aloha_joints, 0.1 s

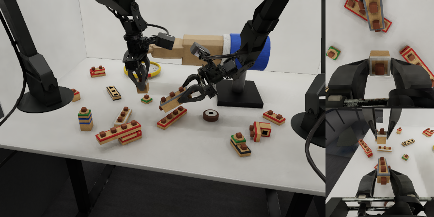R joints 25 24 39 82 52 -145, 243 7 100, -18 79 -58, 98 21 -2, 31. L joints -32 -8 46 -9 46 58, 218 130 147, 2 -15 -99, -100 -9 -1, 30. Camera -451 -73 476, 84 17 -52, 20 -98 0
[-0.566, -0.133, 0.807, -0.165, 0.808, 1.019, 0.45, 0.431, 0.411, 0.684, 1.431, 0.910, -2.523, 0.46]

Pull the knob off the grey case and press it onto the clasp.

[-0.439, -0.063, 0.906, -0.104, 0.695, 1.150, 0.00, 0.540, 0.472, 0.571, 1.452, 0.826, -2.457, 0.00]
